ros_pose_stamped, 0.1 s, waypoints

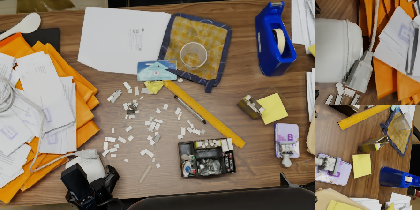R 157 -326 103, 72 16 -68, 21 -98 0, 107. L 163 230 11, 51 26 -82, 45 -90 0, 107. Camera 167 39 911, 21 -1 -98, -6 -100 0
right_pose: {position: {x: 0.1575, y: -0.3264, z: 0.1027}, orientation: {x: -0.911, y: -0.099, z: -0.397, w: 0.043}}
right_gripper: {position: 0.1066}
left_pose: {position: {x: 0.1632, y: 0.2295, z: 0.0112}, orientation: {x: -0.928, y: -0.218, z: -0.293, w: 0.070}}
left_gripper: {position: 0.1066}

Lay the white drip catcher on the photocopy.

right_pose: {position: {x: 0.1578, y: -0.3256, z: 0.1028}, orientation: {x: -0.909, y: -0.094, z: -0.403, w: 0.044}}
left_pose: {position: {x: 0.1644, y: 0.2317, z: 0.0083}, orientation: {x: -0.928, y: -0.221, z: -0.291, w: 0.072}}
left_gripper: {position: 0.0760}
